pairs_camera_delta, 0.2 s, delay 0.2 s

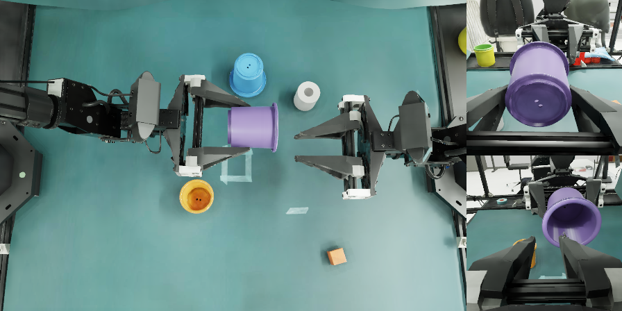R 102 -12 615, -100 0 3, 0 -98 22, 25. L 14 -42 627, 100 3 0, -3 98 -21, 61. Camera 790, 0 -21 -98

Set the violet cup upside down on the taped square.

R: position x=+16 y=-38 z=+14 rotation rx=-2.4 ry=+16.6 rz=+3.1 grip=+16 | L: position x=-4 y=+7 z=+10 rotation rx=+2.1 ry=-15.4 rz=+0.6 grip=-13
